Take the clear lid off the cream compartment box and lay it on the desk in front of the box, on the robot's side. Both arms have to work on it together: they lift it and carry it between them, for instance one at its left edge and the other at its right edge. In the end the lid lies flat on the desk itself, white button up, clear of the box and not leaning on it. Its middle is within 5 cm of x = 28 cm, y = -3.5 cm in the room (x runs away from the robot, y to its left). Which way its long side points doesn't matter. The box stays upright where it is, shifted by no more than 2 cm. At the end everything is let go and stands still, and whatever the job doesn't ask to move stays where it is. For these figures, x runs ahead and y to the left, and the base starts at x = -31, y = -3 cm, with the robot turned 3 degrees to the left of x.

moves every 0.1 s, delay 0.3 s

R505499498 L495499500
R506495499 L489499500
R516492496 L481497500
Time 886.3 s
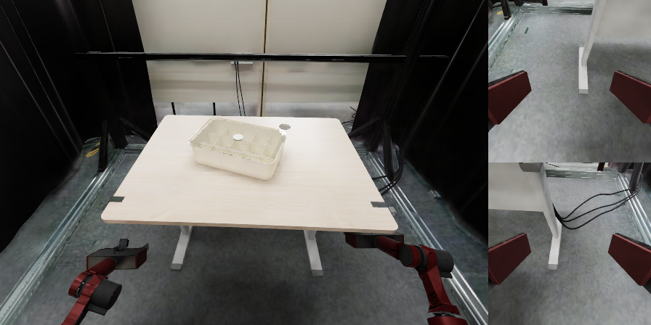C539 R611695385502569573600497500092e614655252 L396701371498566575600500503091e392658237 E500539

R523491494 L474496500
R532489491 L465494501
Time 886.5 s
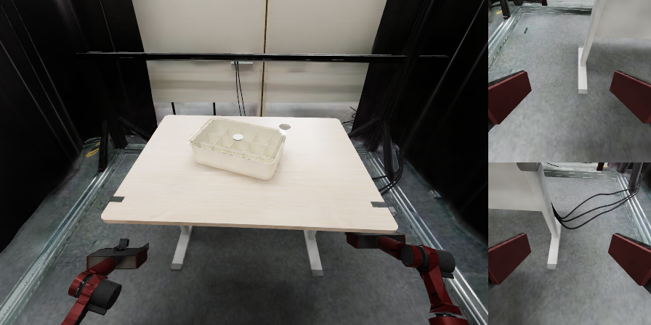C539 R613695384502569573600497500092e615655252 L396701371499566575600499502091e391657237 E500539

R538488488 L459492501
R538486489 L459489501
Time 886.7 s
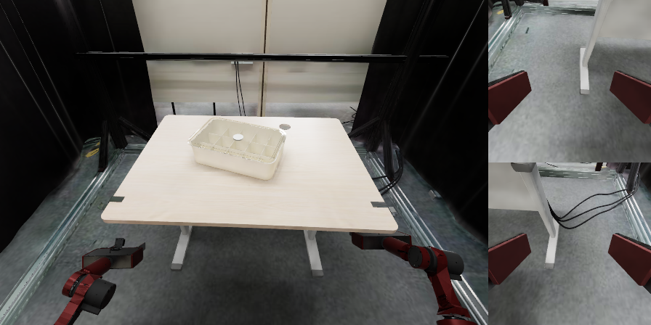C539 R620694382502569573600497500092e620654250 L390700371499567575600499503091e385656237 E500539

R534484490 L463487501
R529475492 L468477501
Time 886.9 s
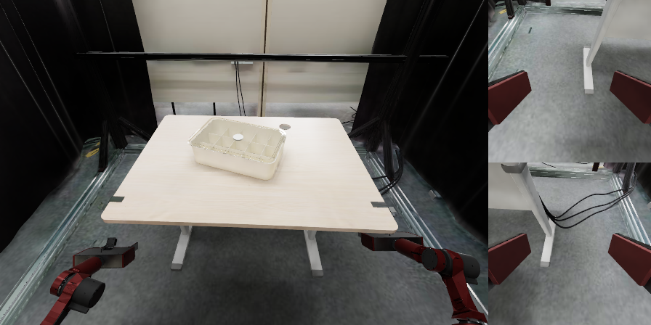C539 R628691379502569573600497500092e626653247 L382699371499567574600499503091e378655237 E500539

R526468493 L471468501
R519458495 L477457501498500501500
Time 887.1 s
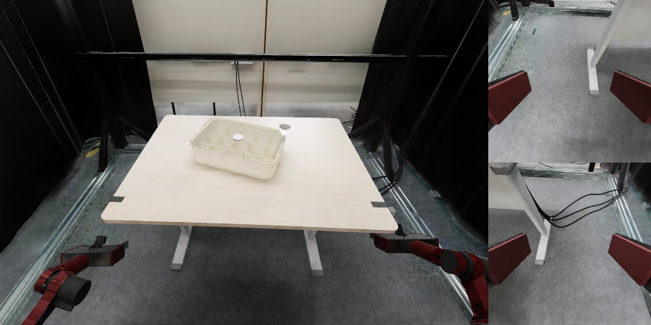C539 R635689377502569573600497500092e630652245 L376696371499567574600499503091e373653237 E500539

R513450497500499501500 L483449500
R505446500 L490443501498501501500
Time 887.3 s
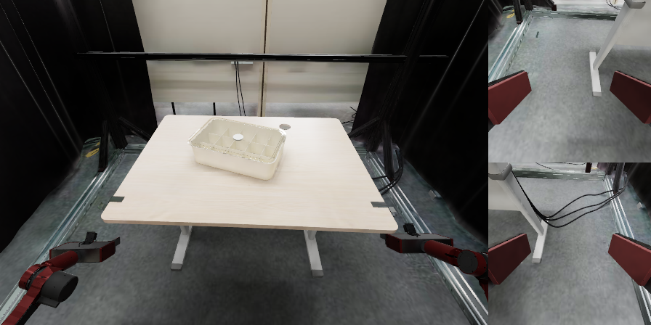C539 R643682374502569573600497500092e637650244 L369689372499566575600499502091e364650239 E500539

R501444503500500501500 L494441500
R498445503 L496440500498500500500
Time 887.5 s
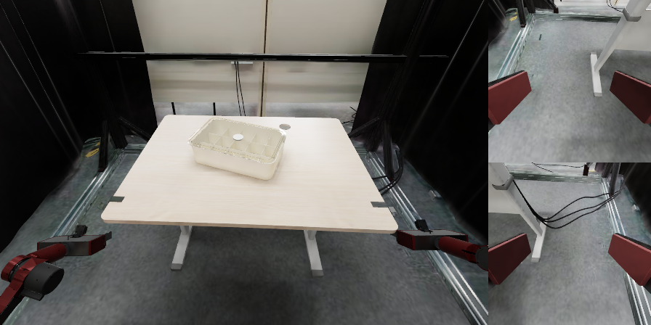C539 R646674372502570571600497500092e642648245 L366678372499567574600499502091e358647241 E500539

R497443503500499501500 L498441500
R496448503 L498445501499501501500
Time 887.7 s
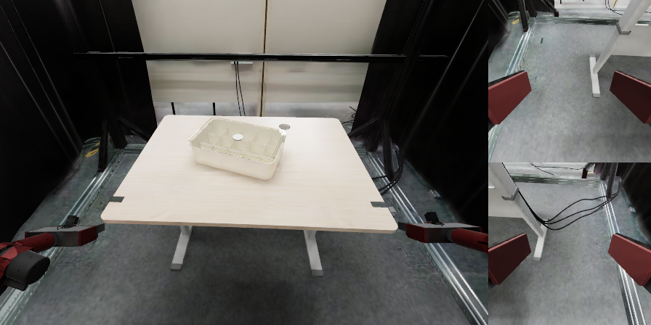C539 R647665372502570571600497500092e644646247 L365668372500568573600499501091e354644244 E500539

R497452503 L498450501
R497461503500500501500 L498459500498500501500
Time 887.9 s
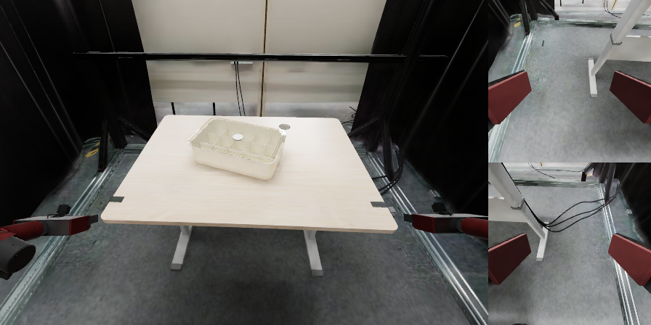C539 R647654372501571571600498500092e647643253 L365656372500569572600499501091e349640250 E500539

R496468503 L498467500
R496477503 L498478500
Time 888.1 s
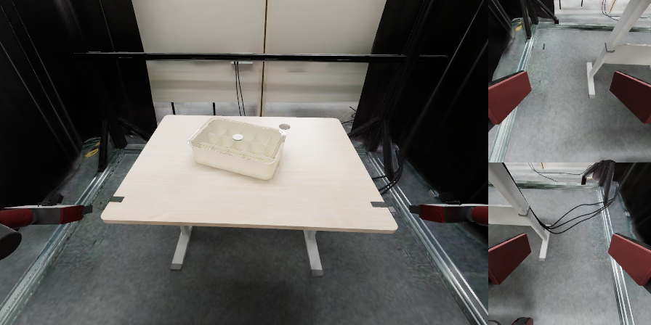C539 R647642372501571570600498501092e650640260 L364642372500570572600499500091e344635257 E500539

R496484503 L498486500
R496492502 L499494500
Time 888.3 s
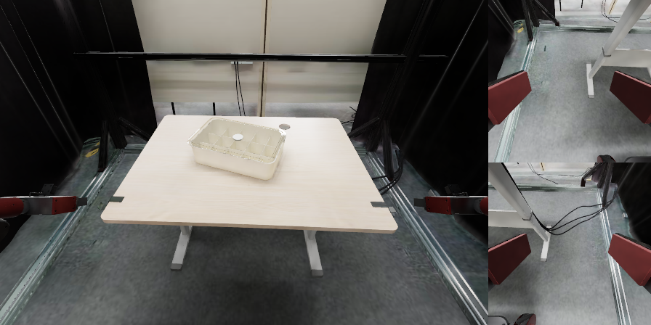C539 R648636372501572570600499500092e651638264 L364635372500571571600500501091e342632261 E500539

R496496502 L499498500
R496498502
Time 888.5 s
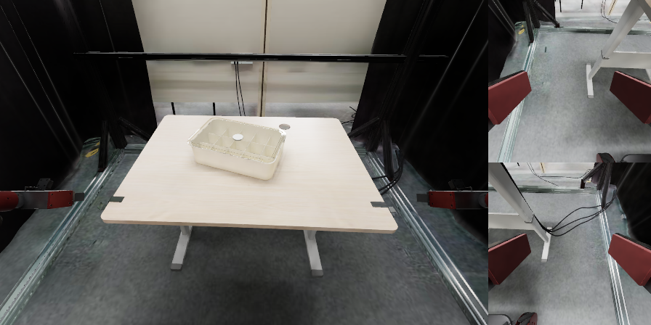C539 R648633372501571570600499500092e652636266 L364632372500570571600500500091e341630263 E500539

R496498502
R496498502
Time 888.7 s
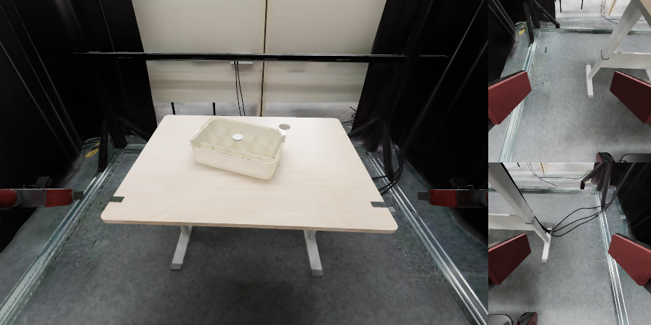C539 R648632373501571570600499500092e652636267 L364631372500570571600500500091e341630264 E500539

R497498501 L498501500
R498499501
hold
R500493500e500492501 L500493500e500493500
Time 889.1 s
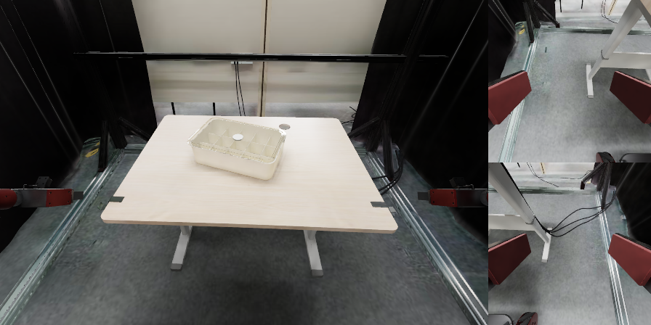C539 R648632373501571570600499500092e652636267 L364631372500571571600500500091e341630264 E500539

R500486500e500485501 L500487500e500486500
R500482500e500482501 L500483500e500483499
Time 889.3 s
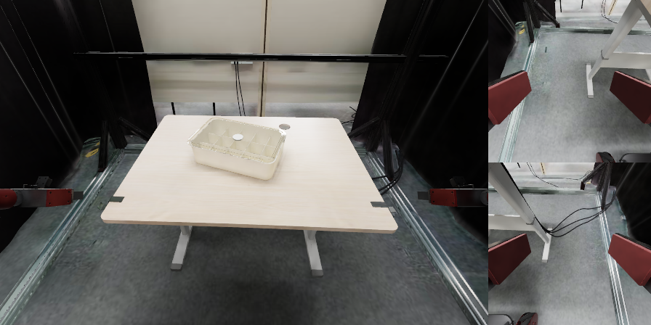C539 R648631373501571570600499500092e652636267 L364631372500571571600500501091e341629264 E500539

R500482500e500482501 L500482500e500482500
R500483501e498480499 L499482500e502481498
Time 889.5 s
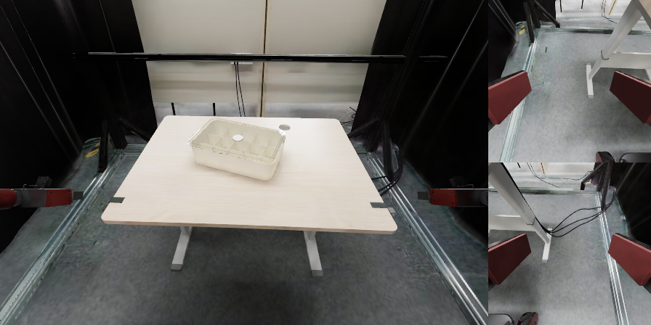C539 R647630373501571570600499500092e652635267 L364630372500571571600500501091e340629264 E500539

R499482500e498479498 L499482500e502480497
R499482500e499480500 L500483500e501481498
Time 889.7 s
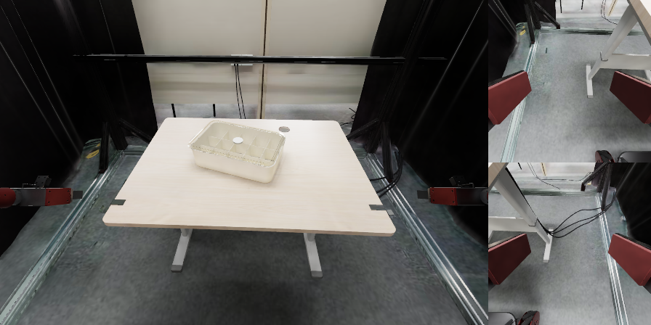C540 R646632372500571570600500500092e651637267 L363632372500571571600500501091e339630264 E500539

R500482500e500481501 L500483500e501482499
R500482500e500482501 L500482500e500482500
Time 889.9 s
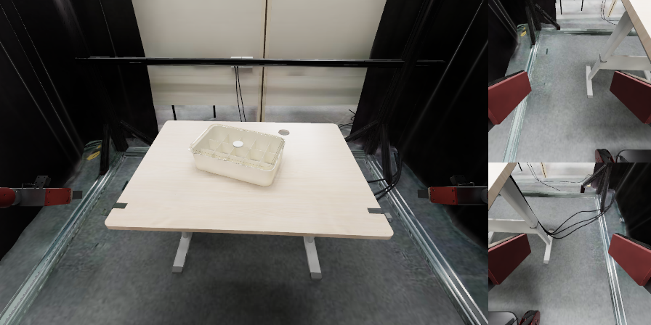C540 R651629374501571571600499499092e656635269 L368629376500571570600501500091e343628269 E500539

R499483500e498481499 L500482501e502481498
R500481500e498479499 L499482500e502480497
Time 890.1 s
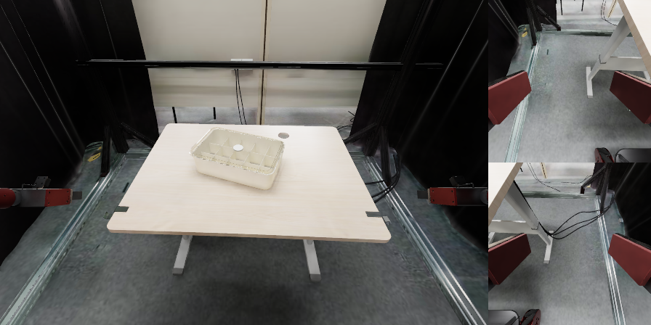C539 R647627375500571571600499500092e652632269 L363627374499571571600500501091e340626266 E500539

R500482500e499480500 L499482500e501481499
R500482500e500481501 L500482500e500482500
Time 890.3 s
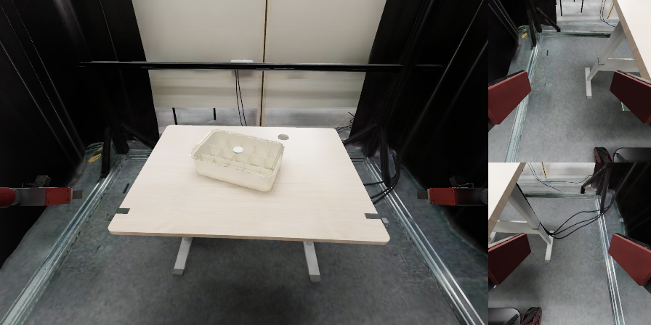C539 R644630371501571571600499499092e648636266 L360630373500571571600500500091e336629266 E500539

R500482500e500481501 L500482500e500482500
R500482501e500482501 L500483500e500482499
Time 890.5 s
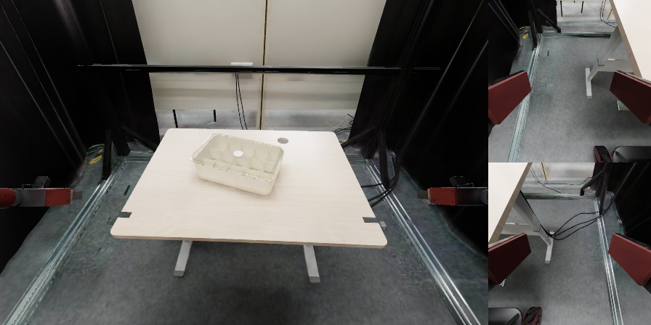C539 R645630373501571571600499500092e650635268 L362630374499571570600501500091e338629266 E500539

R499482501e500482501 L500483500e500482500
R499482500e498481499 L500482501e502481498
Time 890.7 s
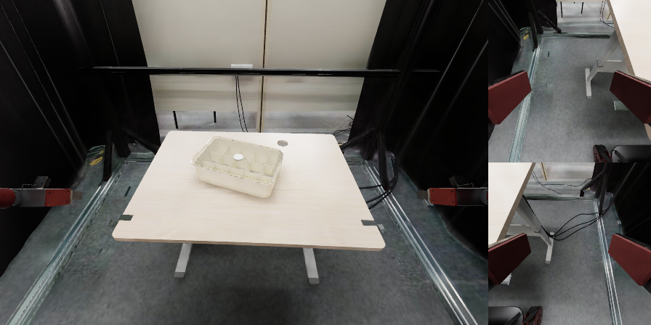C539 R646630373500571571600499501092e652636267 L362630370499571570600501501091e340629263 E500539

R500488500e497485498 L500488500e503486497
R500496500e499493499 L499495500e501494498
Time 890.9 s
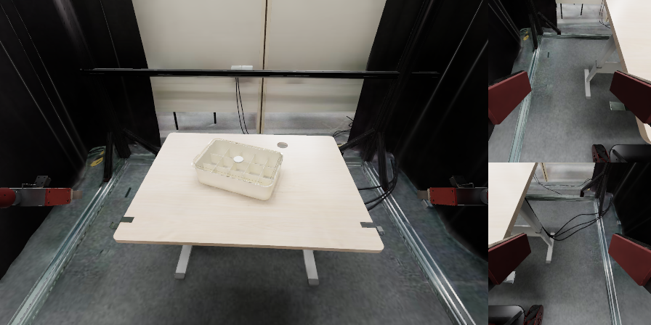C540 R642635378499571570600499502092e649640273 L359635373499571571600500502091e337633266 E500539

Re499498500 Le501499499
Re499498500 Le501499499
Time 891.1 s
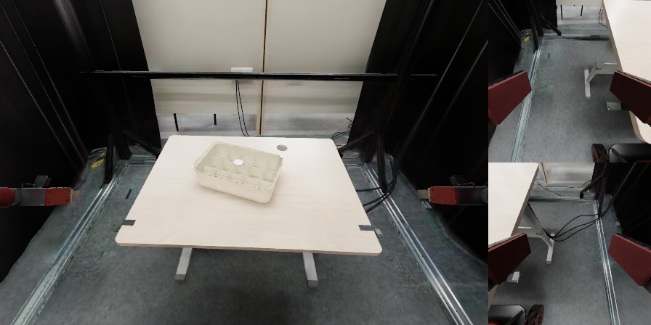C540 R645633372501571571600499500092e650639267 L361633372500571571600500500091e337632265 E500539

Re499498500 Le501499498
Re499498500 Le501499498
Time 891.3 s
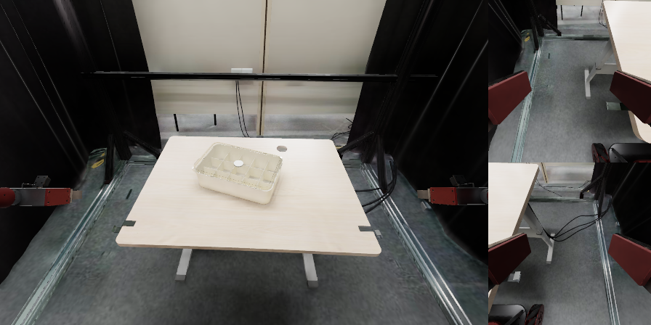C539 R645631373500571571600499501092e651637268 L361631370499571571600501501091e338630263 E500539

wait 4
R494499501 L505499503
R488498501500501500500 L510499505500501500500
R476498503500502500495 L518498510500503499495
R467498504500503500495 L524498514500503499495
R454496506500504500492 L533496520500504500493
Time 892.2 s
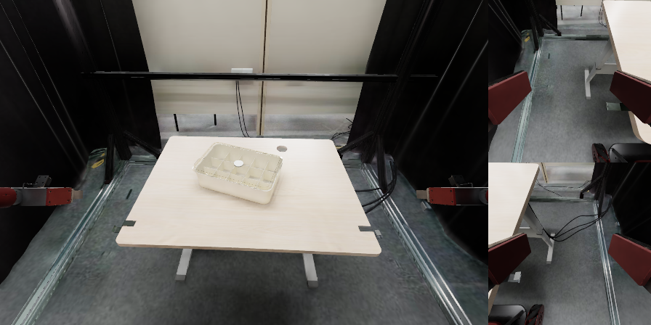C539 R643632373501571570600499500092e649637269 L363631371499571571600501500091e339630265 E500539

R446495507500504500494 L540495523500505500494
R440494508500504500492 L544494526500506500491
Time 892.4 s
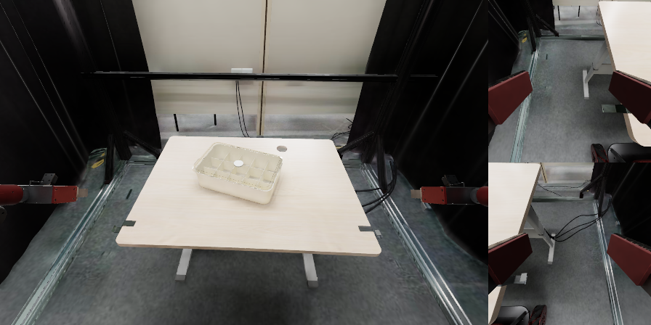C539 R638631374502571570600499498088e647638271 L367631373501571571600500498088e340630267 E500539

R436495508500505500493 L547495527500506500492
R435494508500506500491 L548494528501506500491
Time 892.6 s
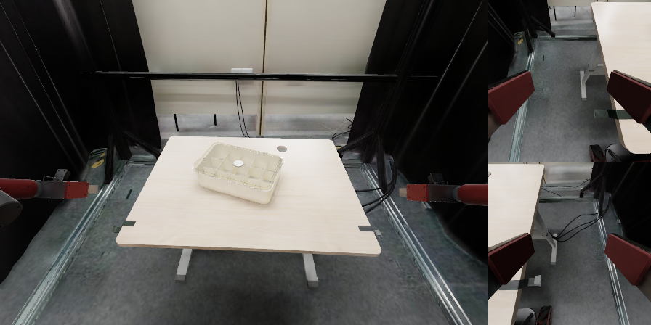C539 R625631375505571570600499494082e639639278 L376630379504571570600500494083e345629275 E500539

R435494508500505500493 L548494528501506499493
R434494508501505500491 L548494527500506499491
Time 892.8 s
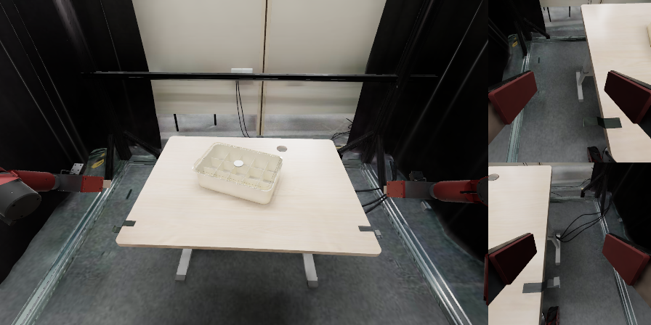C539 R615630376507572569600499491077e632640282 L383630383506571570600500491077e348629280 E500539

R434494507501505500493 L548493527500506500492
R435494507500505500491 L548493528501506500490
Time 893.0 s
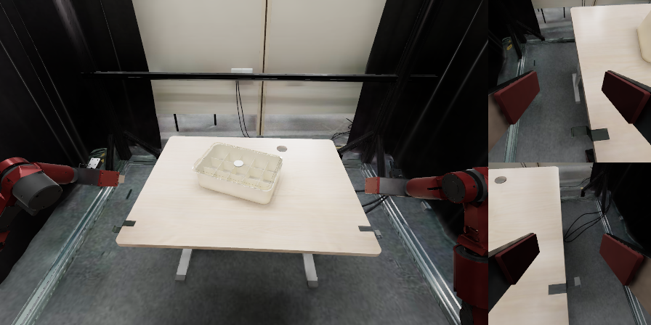C539 R598629378511571569599499485070e619639290 L395629390510571569599500486070e355628289 E500539

R435495508500505500493 L548493528501506500492
R434495508500505500491 L548494527500506500491
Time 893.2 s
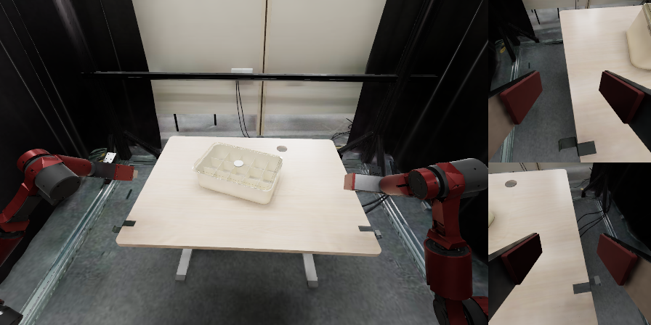C539 R588629379513571569598499482064e610639294 L403629395512572569598500483065e360626294 E500539

R434494507500505500493 L548494527500506499493
R439494506500505500492e442483505 L545494525500506499492
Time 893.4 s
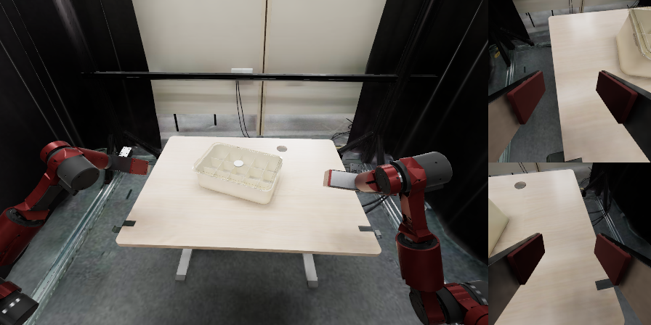C539 R571628381517571568597499477057e596636299 L415628402516571568597500477057e367624301 E500539

R443495506500505500494e444483501 L542494523500505500493
R452496504500504500495 L535494519501504500494
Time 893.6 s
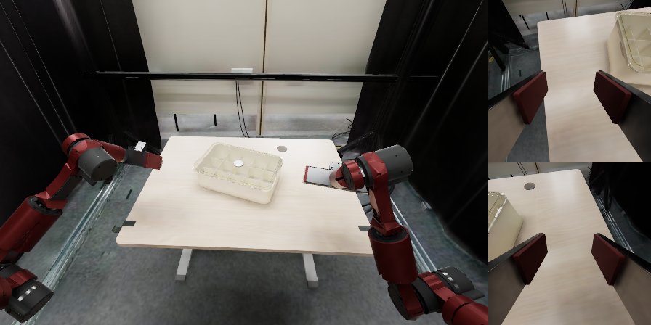C539 R561627383519571567596499473051e587634301 L422627407518571568597500474052e372622305 E500539

R461496504 L528495516501504500500
R474497503500501500500 L518497511
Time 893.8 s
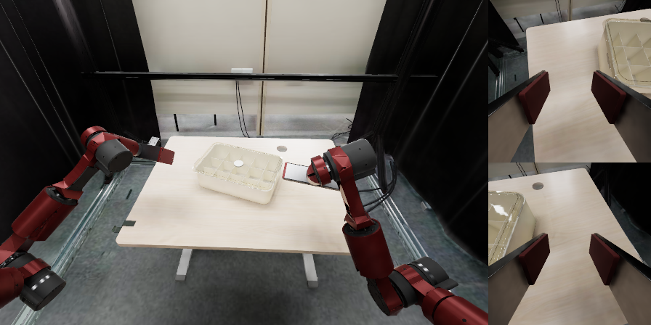C539 R546626384523572566595499468045e573629302 L433626413521572567595500470046e379618311 E500539

R484498502e480493495 L513497507
R493499501e487497495 L507498503
